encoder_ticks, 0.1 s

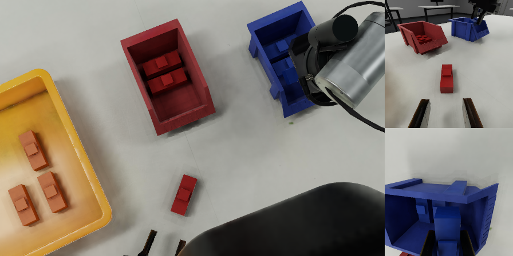R joints -31 -40 15 -101 -32 81 25, 381 -264 86, 27 2 -96, -96 -7 -27, 26. L joints 13 23 -32 -92 -12 -24 81, 187 66 49, 74 -61 -29, -64 -77 -1, 41. Camera 173 24 1000, 19 -7 -98, -35 -94 0
1694,1592,2218,903,1679,2964,2332,26,2193,2314,1689,1005,1913,1773,2971,41

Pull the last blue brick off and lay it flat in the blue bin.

1697,1619,2242,976,1702,2902,2312,8,2193,2314,1689,1005,1913,1773,2971,42
